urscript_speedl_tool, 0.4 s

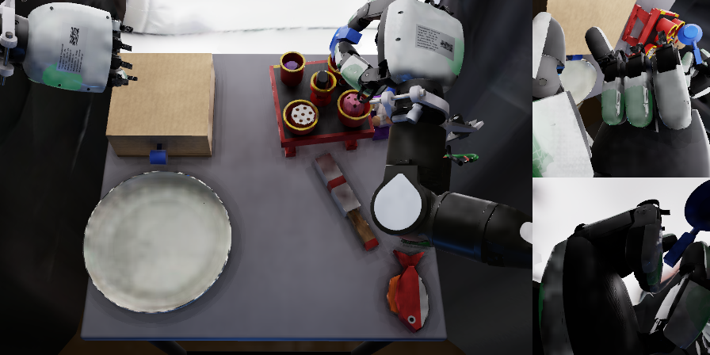R 104 513 423, -81 12 57, -44 51 -74, 12, tips 37 89 71, 38 52 77, 11 74 12, 24 73 -4, 37 72 -19. L -223 573 412, 0 100 -8, 100 0 0, 26, tips 50 -100 60, 49 -49 63, 29 -76 1, 46 -71 -7, 57 -73 -27. Camera 702, 0 91 41, 100 0 0

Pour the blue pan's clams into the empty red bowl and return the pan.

speedl(in_tool([-0.038, -0.011, 0.036, -0.36, 0.51, -0.10]), a=5) # right
rq_move(255) # right
set_thumb([0.000, 0.000, 0.000]) # right
set_index([0.000, 0.000, 0.000]) # right
set_middle([0.000, 0.000, 0.000]) # right
set_ring([0.000, 0.000, 0.000]) # right
set_little([0.000, 0.000, 0.000]) # right
speedl(in_tool([0.000, 0.000, 0.000, 0.00, 0.00, 0.00]), a=5) # left
rq_move(170) # left
set_thumb([0.000, 0.000, 0.000]) # left
set_index([0.000, 0.000, 0.000]) # left
set_middle([0.000, 0.000, 0.000]) # left
set_ring([0.000, 0.000, 0.000]) # left
set_little([0.000, 0.000, 0.000]) # left
